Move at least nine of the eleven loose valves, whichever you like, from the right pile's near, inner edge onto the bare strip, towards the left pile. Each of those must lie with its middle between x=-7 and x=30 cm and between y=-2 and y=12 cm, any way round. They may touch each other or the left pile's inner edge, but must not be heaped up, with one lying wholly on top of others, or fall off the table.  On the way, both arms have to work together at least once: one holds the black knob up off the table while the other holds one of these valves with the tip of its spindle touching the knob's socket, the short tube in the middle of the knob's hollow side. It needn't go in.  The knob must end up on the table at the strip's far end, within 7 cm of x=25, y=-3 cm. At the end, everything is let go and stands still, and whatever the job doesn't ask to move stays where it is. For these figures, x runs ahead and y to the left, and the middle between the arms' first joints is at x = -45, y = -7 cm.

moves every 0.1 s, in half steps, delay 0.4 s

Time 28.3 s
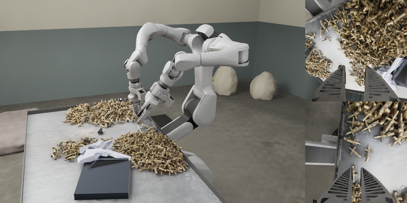C520 R481686687518597514415522452024e490569745 L481662620451584523500527404056e601559600

hold
hold
R501518498500502500500
R504536495500504500500
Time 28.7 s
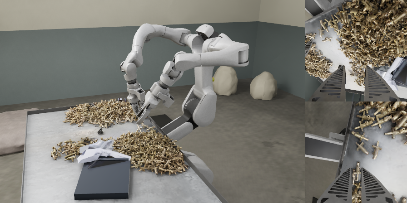C520 R483687691524596514419528448024e487571750 L481662620451584523500527404056e601559600

R508542496
R508538501
R506530502
R504524501
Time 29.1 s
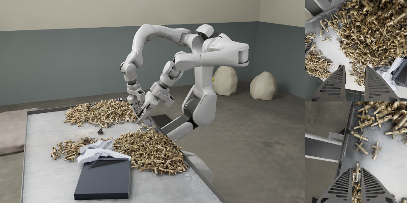C520 R483690691524596514419527449024e487573750 L481662620451584523500527404056e601559600

R502516501
R500512500
R498506499499500502476
R498502499499500502476
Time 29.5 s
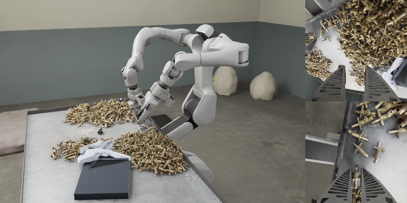C520 R484696691524596514418528449024e488577749 L481662620451584523500527404056e601559600

R499500502500500500491
R497498501500500500491
R498498499500500500491
hold
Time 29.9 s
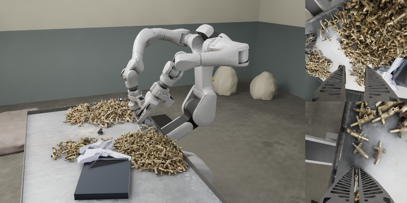C520 R484698690524596513418527449009e488579749 L481662620451584523500527404056e601559600

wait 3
R500484500
R500468500
R502442501
R504422499
R492436469495508507491
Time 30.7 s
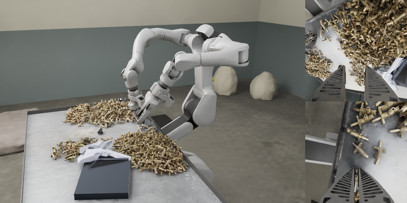C520 R484698691524596513418527449009e488578749 L481662620451584523500527404056e601559600

R479460439491512514491
R472486418489516519491
R468502404488518521491
R476522413489516519491
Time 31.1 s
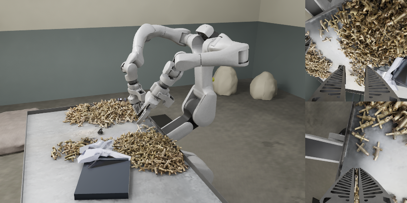C520 R483687690523597513418526449009e488572749 L481662620451584523500527404056e601559600

R485536424490514516491
R495552456495508507491e517566470
R506562479e514570479
R510554497
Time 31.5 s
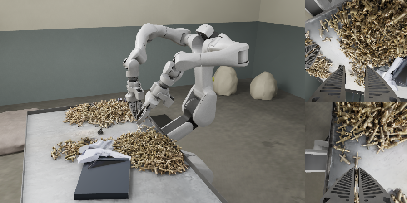C520 R476684673509600503410509457009e491572743 L481662620451584523500527404056e601559600

R511538500
R506522500500500500515
R504514499500500500515
R504508499501500498513
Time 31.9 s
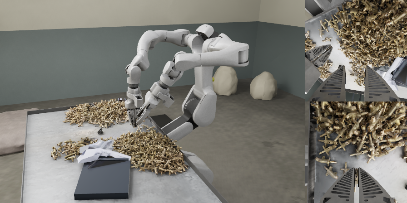C520 R473693664503600499408503461009e494582737 L481662620451584523500527404056e601559600

R504506501
R504504501
R504504501
R504504501
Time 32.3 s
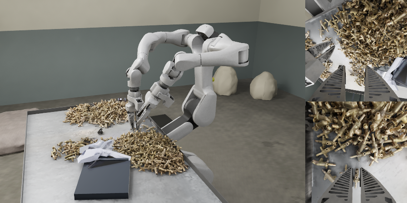C520 R474696664504600499408503461021e495586737 L481662620451584523500527404056e601559600

R504504501
hold
hold
hold
hold
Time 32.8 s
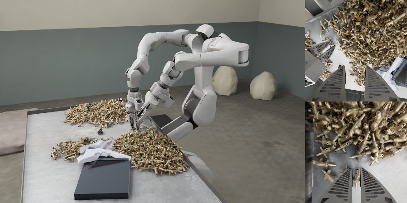C520 R474697664504600499408504461022e495585736 L481662620451584523500527404056e601559600

R500464500
R500428500
R506426530499492502500
R513444564499484502500
R520464594500480500500
R522476605500476500500e458462610
R524490611500474500500e465474615
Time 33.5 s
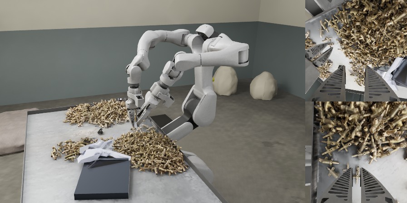C520 R475689665504600499409504459022e493581739 L481662620451584523500527404056e601559600

R523500614500474500500
R520516598498476499500
R518528581498480499500
R510518544500490500500
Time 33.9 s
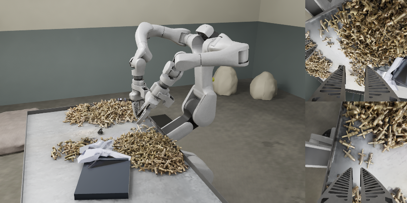C520 R480684683504600500417503445022e486570756 L481662620451584523500527404056e601559600

R502500511
R495496496
R495496496e500506506
R495496496e500506506
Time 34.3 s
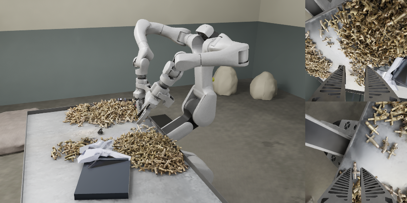C520 R484688702504600501426504433022e483568774 L481662620451584523500527404056e601559600

hold
hold
hold
R500518500500498500500
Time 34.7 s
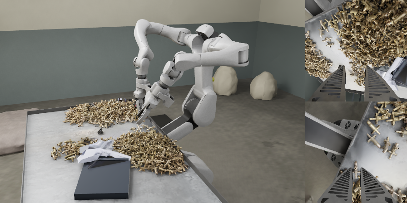C520 R484688703504600501427503432022e483568775 L481662620451584523500527404056e601559600

R503536499500496500500
R505544498
R504540495
R501532496
R501526496
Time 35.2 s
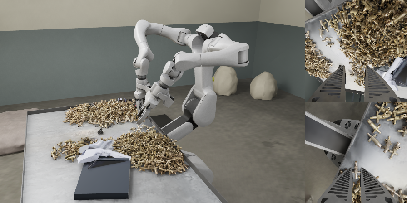C520 R484690703504600501427504432022e483569775 L481662620451584523500527404056e601559600

R501518498
R501512498
R499506497497500501477
R499502497497500501477
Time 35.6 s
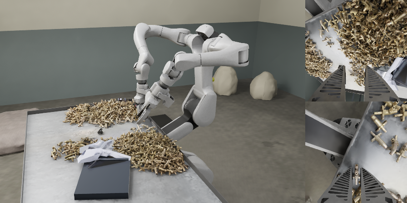C520 R485697703504600502428504431022e482574773 L481662620451584523500527404056e601559600

R500502500500500500490
R500502500500500500490
R500500500500500500490
hold
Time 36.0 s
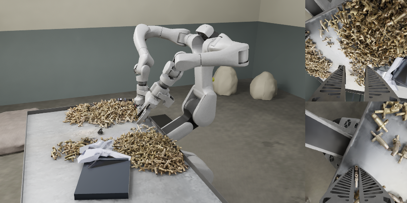C520 R485699702504600501428503431011e482575773 L481662620451584523500527404056e601559600

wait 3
R500484500
R500468500
R499440497
R500420500
R480436467500510500490
R462460433500520500490
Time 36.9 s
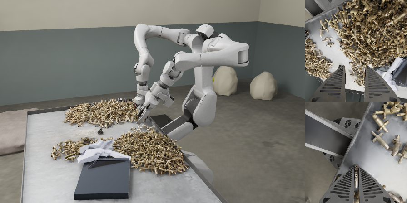C520 R485698703504600501428503431011e482574774 L481662620451584523500527404056e601559600

R453482407500528500490e505536421
R452498396500532500490e513552405
R450514395500534500490
R452516390500532500490
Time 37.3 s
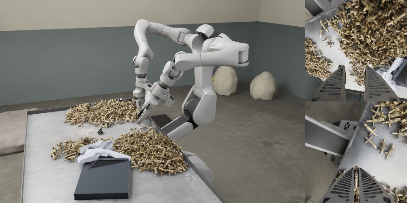C520 R482685698504600500425503434011e483569771 L481662620451584523500527404056e601559600

R459526400501528498490
R465532409500524500490
R483548441500512500490
R501558467
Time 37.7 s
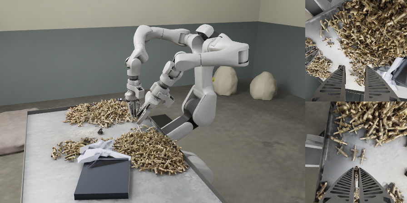C520 R471684678503600499412502453011e487577753 L481662620451584523500527404056e601559600

R505548487
R506534496
R503520499498500499515
R499512497498500499515
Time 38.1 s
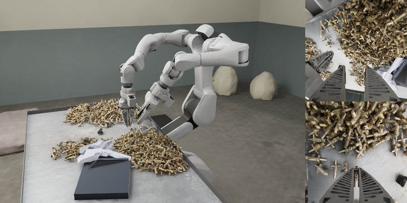C520 R464692663503600499406502466011e496589735 L481662620451584523500527404056e601559600

R501504498500500500513e504514499
hold
R504502501
R503500499
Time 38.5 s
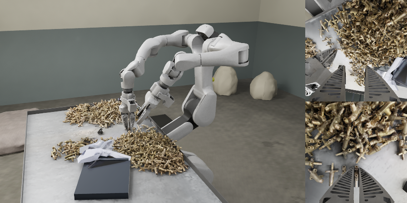C520 R464698663503600499406503466017e499594733 L481662620451584523500527404056e601559600

hold
hold
hold
R500464500
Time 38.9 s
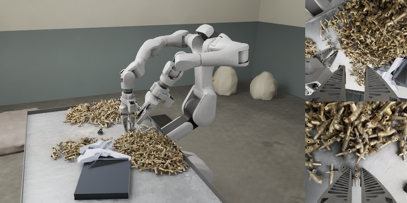C520 R464698662503600499406502466024e499595733 L481662620451584523500527404056e601559600

R500428500
R493426531500498500492
R489442562500496500492
R480460591500496500495
R480470603500494500500
R481480608500494500500
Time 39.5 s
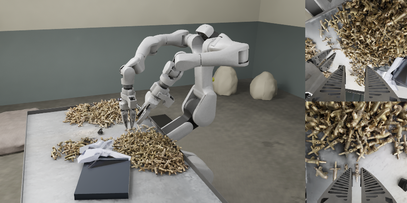C520 R465690663503600499406503465022e496590736 L481662620451584523500527404056e601559600

R480488610500494500500
R485502596498494499500e479498601
R486514582498494499500e487510589
R495516549
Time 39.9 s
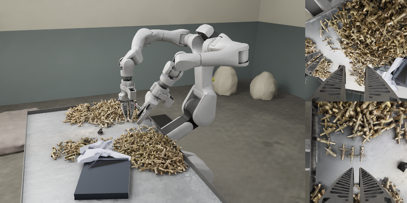C520 R463684681504600500408503460015e486580754 L481662620451584523500527404056e601559600

R498506516
hold
hold
hold
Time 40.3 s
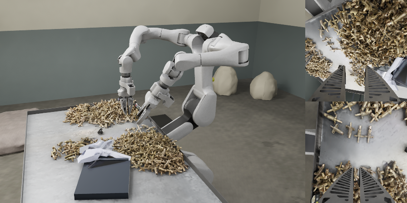C520 R460684698504600500410503457015e482579771 L481662620451584523500527404056e601559600

R502520501500496500500
R504540499500492500500
R503544499500494500500
R501538498
R499532497
R498526499
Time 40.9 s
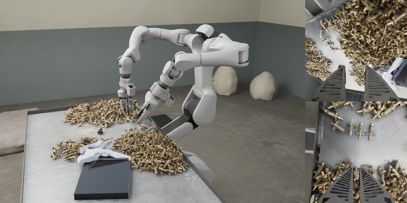C520 R460687699504600500411503455015e482580773 L481662620451584523500527404056e601559600

R498518499
R498512499
R500506500500500500484
R501504503500500500484
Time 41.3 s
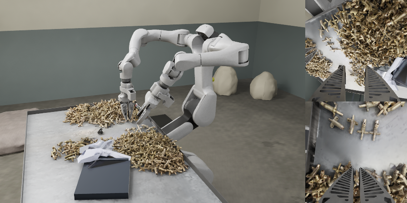C520 R460694699504600500412504453015e482584772 L481662620451584523500527404056e601559600

R499502502500500500495
R500502500500500500495
R500502500502500501495
hold
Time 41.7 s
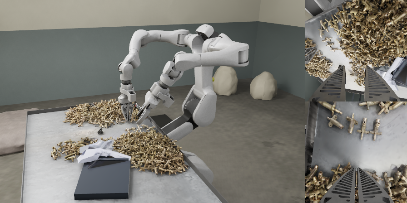C520 R460696699504600499412503453005e482585772 L481662620451584523500527404056e601559600

hold
hold
hold
R500494494
R503488486
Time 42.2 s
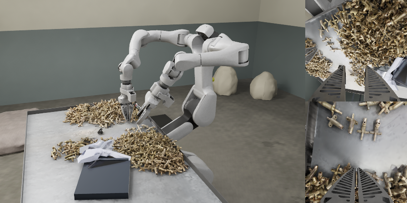C520 R460696698504600500412503453005e482585771 L481662620451584523500527404056e601559600

R504476478
R504464472
R505442474
R506426477
R503448484
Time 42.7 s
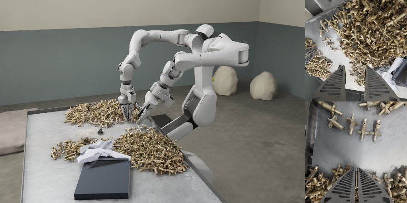C520 R461695698504600501412504453005e483584770 L481662620451584523500527404056e601559600

R501478490
R504494495
R504496495
R504496495
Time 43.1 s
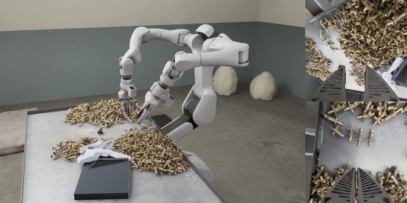C520 R461685694504600501412504453005e483580767 L481662620451584523500527404056e601559600

R503496497
R501496496
R501496496
hold
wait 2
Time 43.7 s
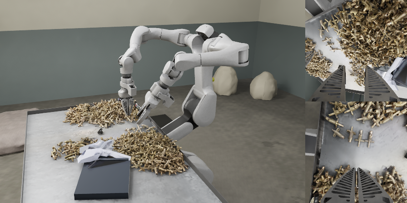C520 R461684693504600500412504453005e483579767 L481662620451584523500527404056e601559600

hold
R497490461497504503495
R495480420494510504495
R493492389494514504495
R494508373494514506495
R500528381494512504495
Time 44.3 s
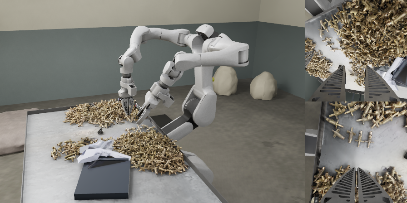C520 R461683691503600500411503454005e483579765 L481662620451584523500527404056e601559600

R499540396494510504495
R503552433497504503495
R508562467
R501552490
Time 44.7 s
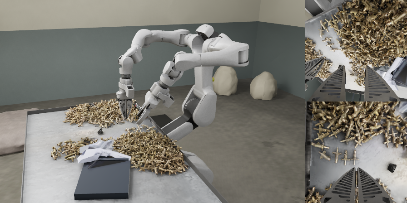C520 R459681669499600494407497463005e488583748 L481662620451584523500527404056e601559600

R498538499
R495524502501500503515
R495516502501500503515e507520498
R495508502502498501513
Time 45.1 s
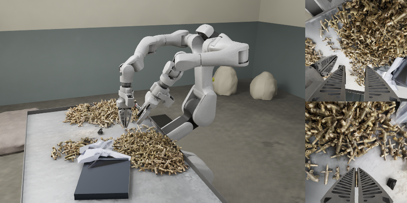C520 R459690658498600492406496466005e496592736 L481662620451584523500527404056e601559600

R500508506
R497504503
R497504503
R497504503
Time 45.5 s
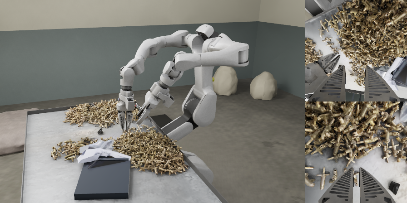C520 R459694657498600492406495466017e498596735 L481662620451584523500527404056e601559600

R497504503
hold
hold
hold
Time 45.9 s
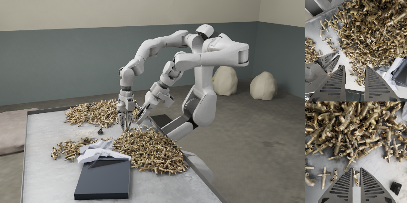C520 R459694657498600493406496466019e499596734 L481662620451584523500527404056e601559600

hold
R500464500
R501428503
R506438536500490500500
R512468572501478498500
R513480607503470497500
R515480620505464498500
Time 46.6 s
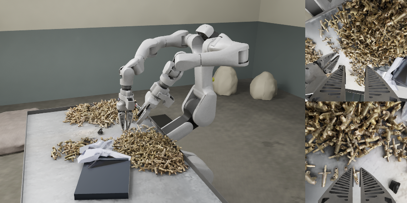C520 R459691658498600493407496465019e497594737 L481662620451584523500527404056e601559600

R515478624505460498500
R513476624503460497500
R514476622503460497500
R516476621503460499500
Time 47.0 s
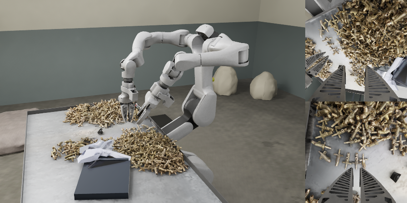C520 R463685673500600495414498448019e487585754 L481662620451584523500527404056e601559600

R515476605503464499500
R513478589503470499500
R504484548501484498500
R500490513
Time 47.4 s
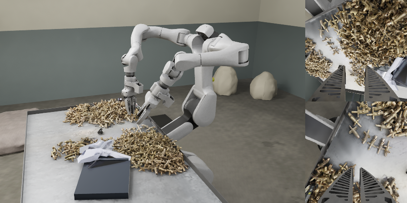C520 R467683699503600500434502425019e482575778 L481662620451584523500527404056e601559600

R498494499
R496496499
R496496501
hold
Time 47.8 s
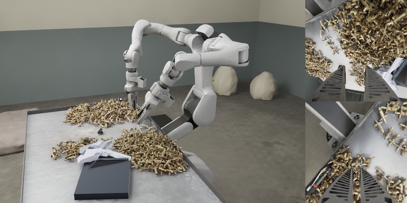C520 R469680713504600502447504415019e484570793 L481662620451584523500527404056e601559600

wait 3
R501518498
R503536499
R504544501
R504542501
R504534501
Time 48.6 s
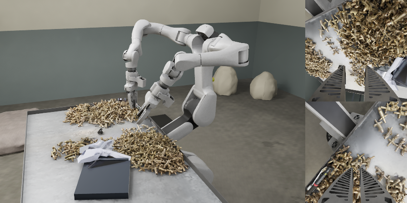C520 R468680713504600502447503415019e484571793 L481662620451584523500527404056e601559600

R504530501
R502520501e499498491
R502514501e498494493
R503504497500500500481
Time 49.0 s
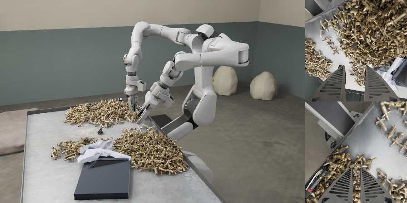C520 R469687713504600501447503415019e484573792 L481662620451584523500527404056e601559600

R504502499500500500481
R504502501500502500493
R504502501500502500493
R506502502501500498493
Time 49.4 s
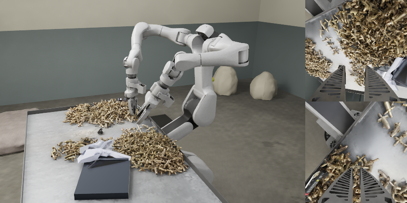C520 R468690713503600502447503415013e483574790 L481662620451584523500527404056e601559600

R504502501
hold
hold
hold
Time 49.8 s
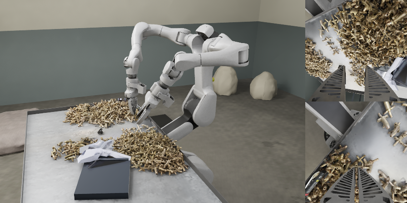C520 R468690713503600502447503415007e483574790 L481662620451584523500527404056e601559600

R502484501
R502468501
R499440497
R499420496
R496446494
